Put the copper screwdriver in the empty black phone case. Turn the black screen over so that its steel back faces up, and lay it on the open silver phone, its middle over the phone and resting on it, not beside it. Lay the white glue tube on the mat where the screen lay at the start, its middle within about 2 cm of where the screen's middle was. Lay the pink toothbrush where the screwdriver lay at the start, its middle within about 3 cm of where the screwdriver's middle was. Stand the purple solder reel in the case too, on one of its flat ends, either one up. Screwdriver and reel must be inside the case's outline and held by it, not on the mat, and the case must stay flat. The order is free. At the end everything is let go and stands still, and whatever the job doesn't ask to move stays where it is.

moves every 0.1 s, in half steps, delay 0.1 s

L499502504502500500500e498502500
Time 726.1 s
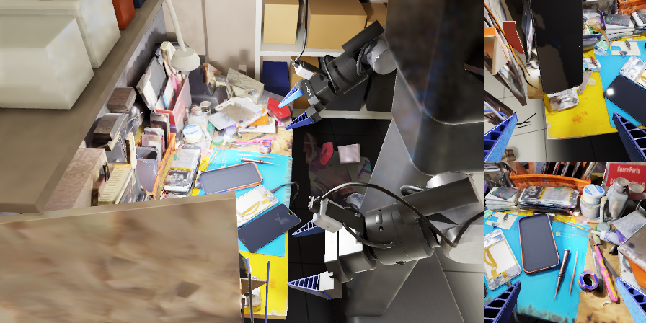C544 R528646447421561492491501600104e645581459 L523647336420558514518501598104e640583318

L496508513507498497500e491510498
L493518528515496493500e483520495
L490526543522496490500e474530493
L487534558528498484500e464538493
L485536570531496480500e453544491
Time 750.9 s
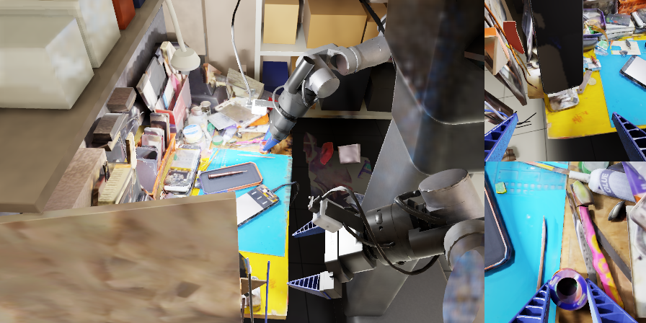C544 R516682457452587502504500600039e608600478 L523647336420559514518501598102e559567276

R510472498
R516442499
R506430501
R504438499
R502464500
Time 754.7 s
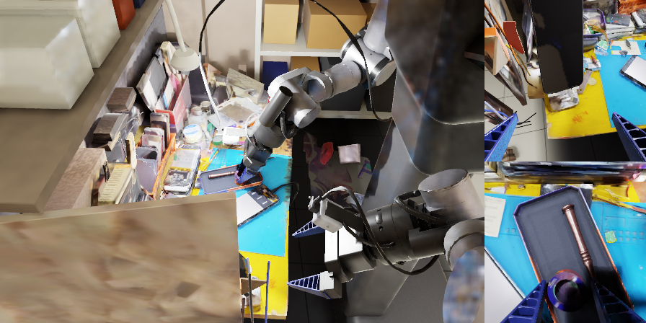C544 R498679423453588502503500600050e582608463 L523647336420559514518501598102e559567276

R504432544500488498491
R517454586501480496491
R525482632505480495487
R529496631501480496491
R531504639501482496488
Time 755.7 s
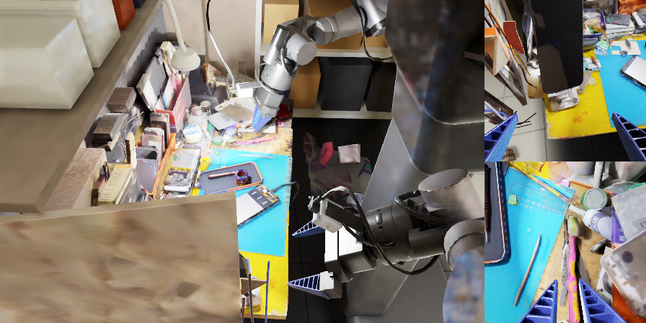C544 R509671466461592491476499597024e592590495 L523647336420559514518501598102e559567276

hold
hold
R489524496
R478550492500502500500
R478558490
R478552492
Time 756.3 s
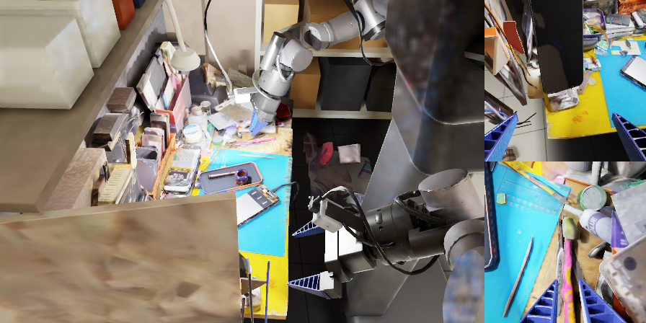C544 R505679465461592491477500597024e590592493 L523647336420559514518501598102e559567276

R483540495
R487530496
R492514500500500500476
R496504499500500500476
R498500500500500500488
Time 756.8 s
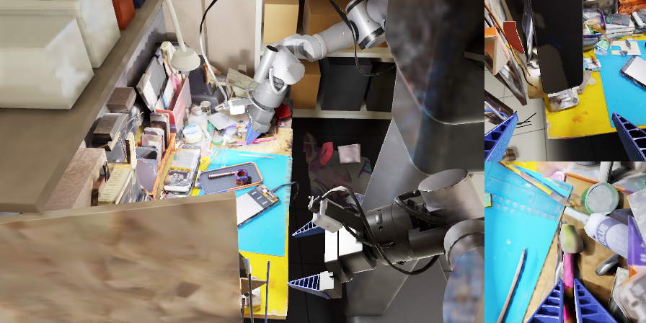C544 R503685464461592491477500597013e586595489 L523647336420559514518501598102e559567276

R500500498500500500488
R500500498500500500488
R500470498
R500438500
R494430503
R496440501
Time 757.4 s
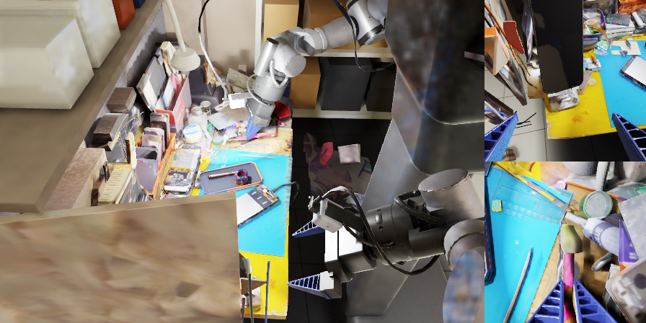C544 R502676464461592491477500597013e587593491 L523647336420559514518501598102e559567276

R500466500
R498488500
hold
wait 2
R515500473500516500490
R527502442500530500490
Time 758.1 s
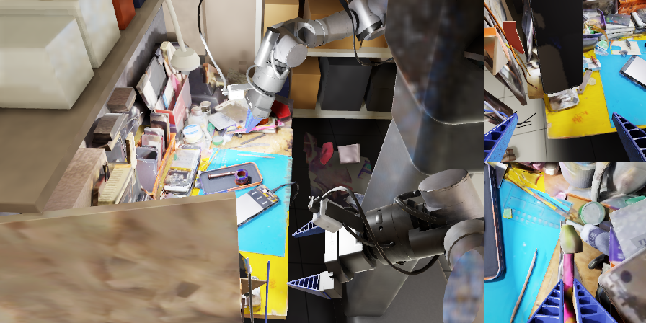C544 R503672464460592495483498598013e588594490 L523647336420559514518501598102e559567276

R543508398496542501490
R547510387498552500490
R536538414498532498490
R516562456498508500490
R507558497
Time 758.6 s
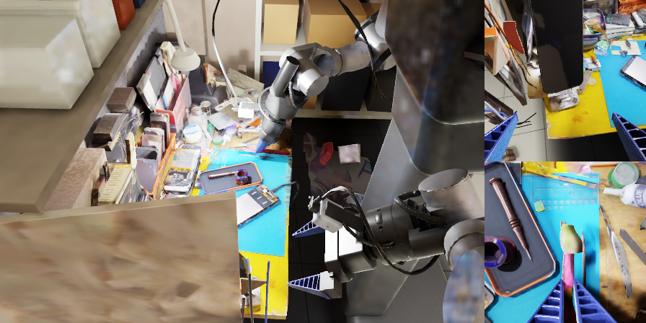C544 R510679444459591505512500599013e592605474 L523647336420559514518501598102e559567276

R507540497
R500518502500502500514
R502506500500500500511
R500500498500500500508
hold
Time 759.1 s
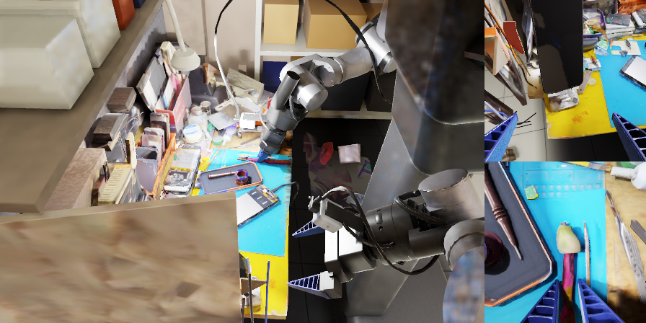C544 R512684444460592505513500599022e593606472 L523647336420559514518501598102e559567276

hold
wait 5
R500474500500498500500
R500450500500494500500
R496438501502474500500
R496438501506456497500
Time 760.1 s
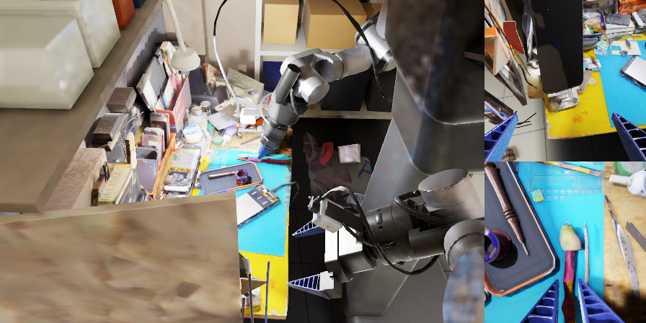C544 R512677443461592502504499600022e591603476 L523647336420559514518501598102e559567276

R485446509506450499500
R480456512506448499500
R468474526508448498500
R457484531506448499500
R453494542506452497500
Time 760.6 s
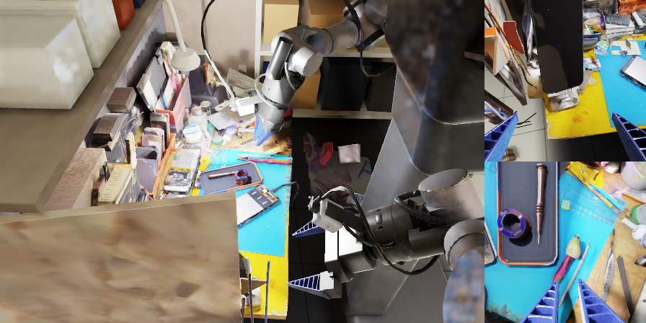C544 R508668447466594489456495590022e582594489 L523647336420559514518501598102e559567276

R451498544507452497500
R450500546508450498500
R453502544507450497500
R454502546507452497500
R451500544506452497500
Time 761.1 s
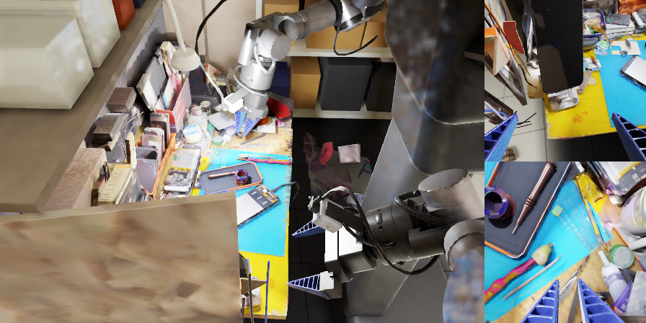C544 R496668456477595481420492559022e569585495 L523647336420559514518501598102e559567276

R453502544506454497500
R455500543507456497500
R467500531506468497500
R478500521504478497500
R492502510502490498500
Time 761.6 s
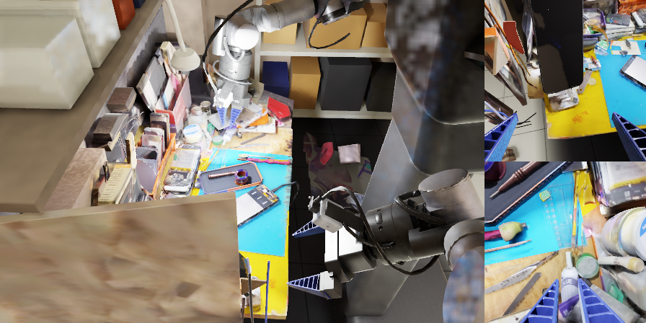C544 R487669465487597479404492527022e558581493 L523647336420559514518501598102e559567276

R496500503
hold
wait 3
R497530493
R495558483
R496564480
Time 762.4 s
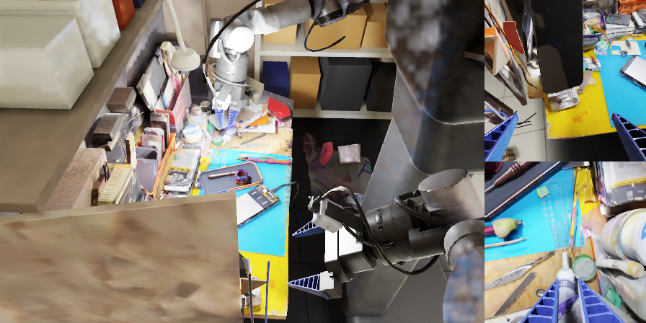C544 R487674463487597479404493526022e555582490 L523647336420559514518501598102e559567276

R495554487
R495542493e482502483
R495532495e484496489
R494514503502500502477
R498504500500500502477
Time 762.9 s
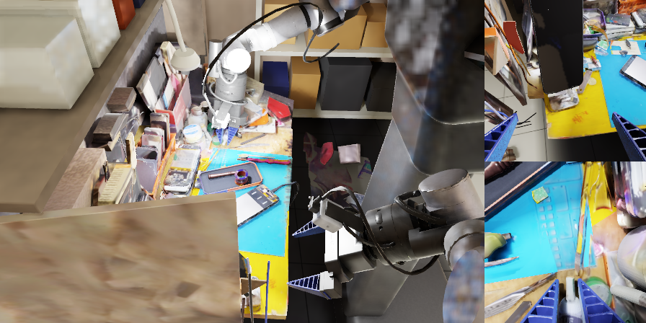C544 R486684461487597479404493527011e552585484 L523647336420559514518501598102e559567276

R500500500500500500489
R500500502500500500491
R498500502500500500491
R498500500500498500491
hold
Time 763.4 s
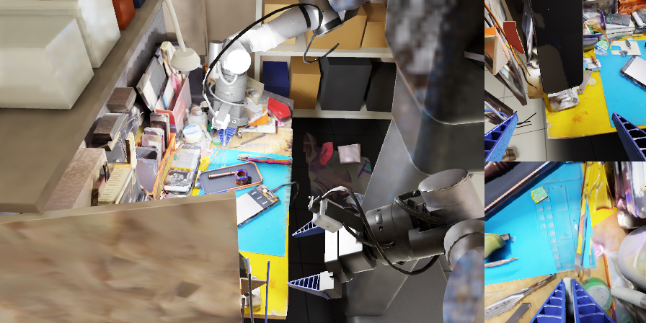C544 R485684461487597479404493526010e552585484 L523647336420559514518501598102e559567276

hold
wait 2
R497496486
R493494473
R488490461
R488490460
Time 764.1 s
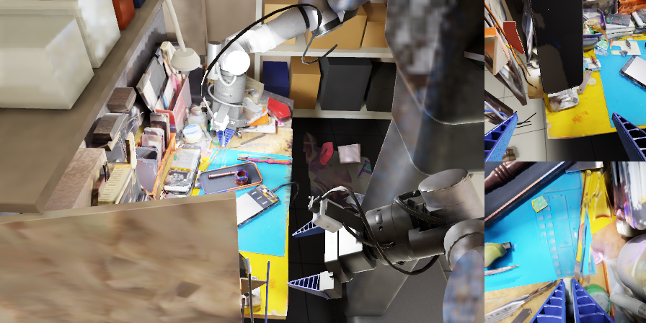C544 R484683457487597479404493527010e550585482 L523647336420559514518501598102e559567276

R485490452
R483490446e476490482
R485488442e474490483
R487488443
R497460452
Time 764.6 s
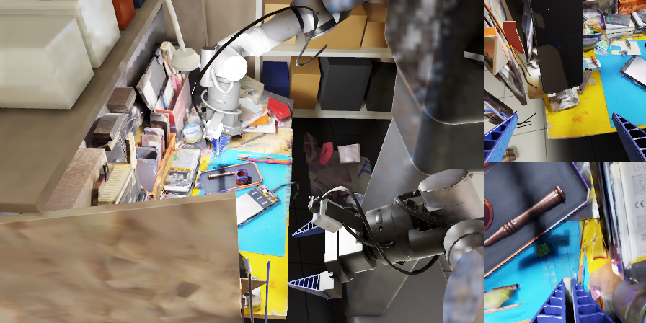C544 R481680442488597479404494527010e546583479 L523647336420559514518501598102e559567276

R503432465
R501432484
R502444487
R501470496
R497488496
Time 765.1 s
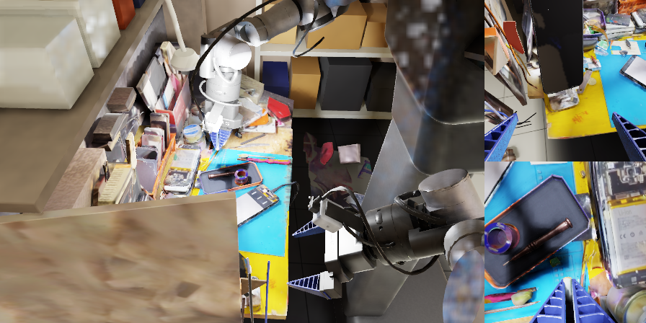C544 R482668438487597479404493526010e545580481 L523647336420559514518501598102e559567276

hold
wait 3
R509498474498504500491
R520500445496508501491
R537506407496510501491
R548508389496514501491
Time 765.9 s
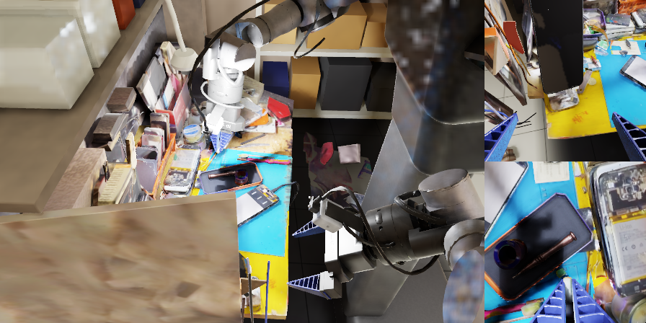C544 R486668426484596478406493535010e545583477 L523647336420559514518501598102e559567276

R553506376494514501491
R552508378494514499491
R552508378494512499491
R552506378494514501491
R552506380494514501491e515544422
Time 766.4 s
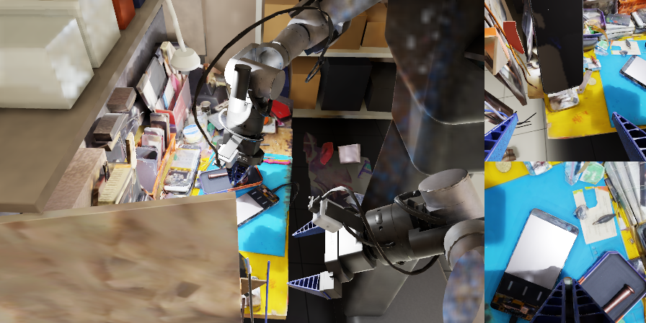C544 R497669398480595477412494548010e546591465 L523647336420559514518501598102e559567276

R554508378494514499491e518540415
R553510382494516499491
R547512387496516499491
R533538430498508498491
R517562470
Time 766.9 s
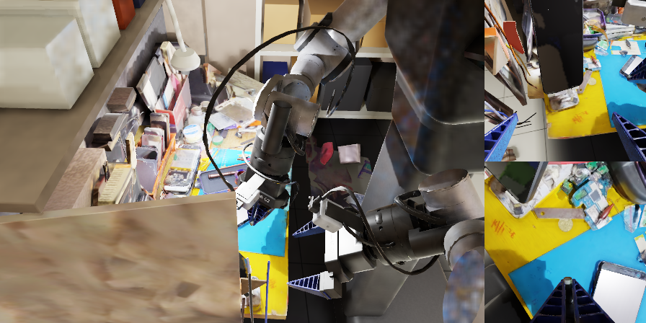C544 R508672369477594473418497558010e549598446 L523647336420559514518501598102e559567276

R504560501e498498490
R506540497e491494496
R498528502
R501530504
R502518500500500500515
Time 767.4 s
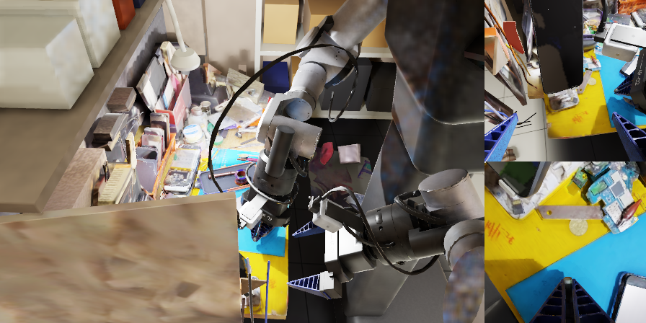C544 R508682369477594475419496558010e550598443 L523647336420559514518501598102e559567276

R504510501500500500515
R502504502500500500512
Re494496501
hold
hold
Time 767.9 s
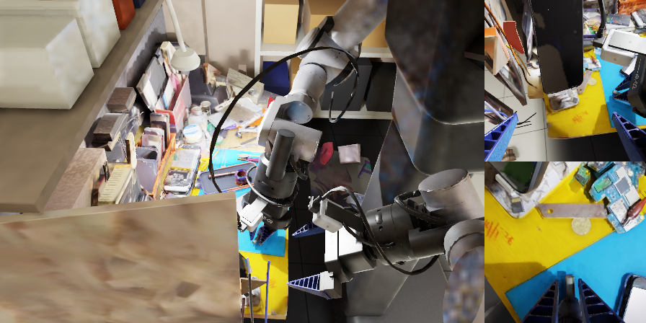C544 R509683369477594475419496558023e550598443 L523647336420559514518501598102e559567276

hold
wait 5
R502466500
R502432500
R511394492
R523374492
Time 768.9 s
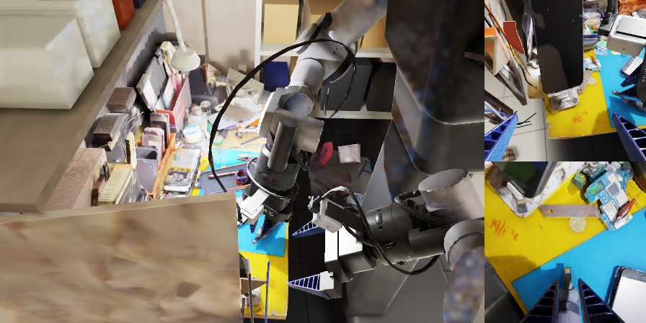C544 R510672370478594476419496559023e547596445 L523647336420559514518501598102e559567276

R523394492
R517422493e473478509
R510462498e481482506
R502486498
hold
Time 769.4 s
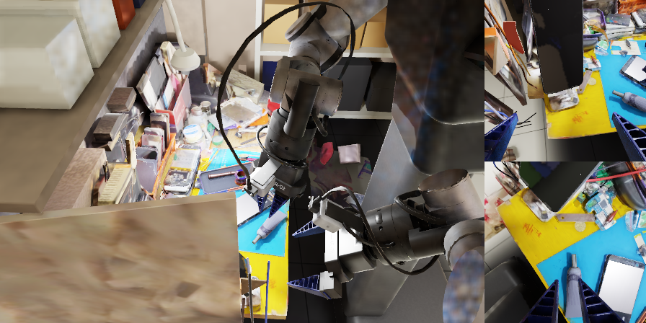C544 R514656369477594474419496558023e543593448 L523647336420559514518501598102e559567276

hold
hold
hold
hold
hold
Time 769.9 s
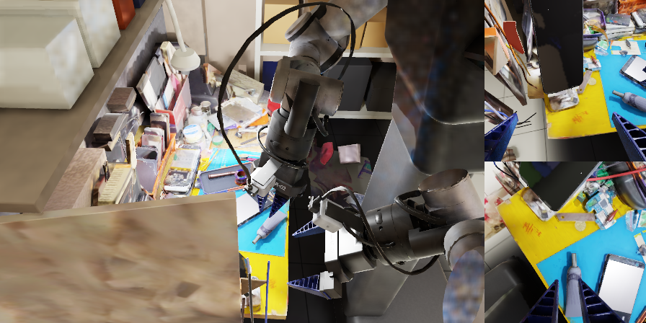C544 R514656369477594474419496558023e543593448 L523647336420559514518501598102e559567276

hold
hold
hold
hold
hold
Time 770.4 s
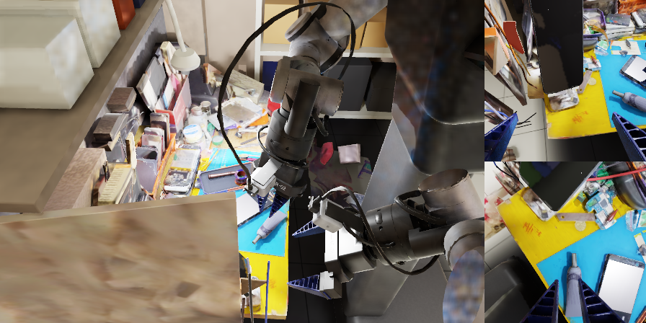C544 R514656369477594474419496558023e543593448 L523647336420559514518501598102e559567276

hold
hold
hold
hold
hold
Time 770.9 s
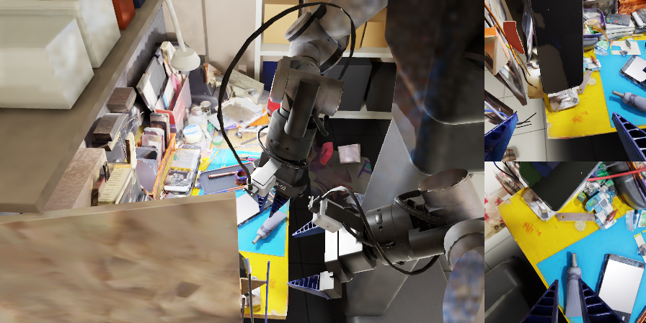C544 R514656369477594474419496558023e543593448 L523647336420559514518501598102e559567276

done
